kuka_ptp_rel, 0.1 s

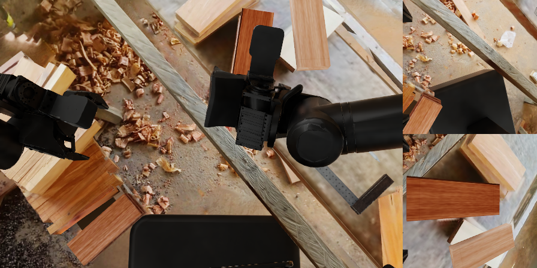R joints 71 -138 -63 -132 -152 -22 -80, 447 -117 389, 54 -17 -83, -29 -96 1, 104. L joints -52 64 -56 -111 15 17 -88, 392 212 334, -21 -46 -87, -91 42 0, 105. Camera 191 18 1119, 22 -3 -98, -12 -99 0

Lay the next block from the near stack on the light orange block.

R: PTP_REL {A1 -0.80, A2 0.17, A3 -0.81, A4 -1.07, A5 -0.96, A6 -0.27, A7 -1.11}
R: GRIP(104.3)
